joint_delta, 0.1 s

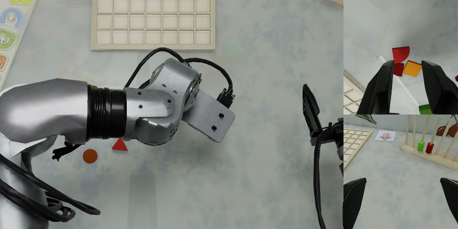R joints 5 -16 -24 -34 17 34 30, 275 -232 110, 93 19 -32, 20 -98 -1, 82. L joints -95 27 -92 -5 -15 57 -62, 247 9 44, -1 1 -100, -87 49 2, 31. Camera 151 5 686, 13 1 -99, 3 -100 0

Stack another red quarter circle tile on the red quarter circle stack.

L511486520530490535511499
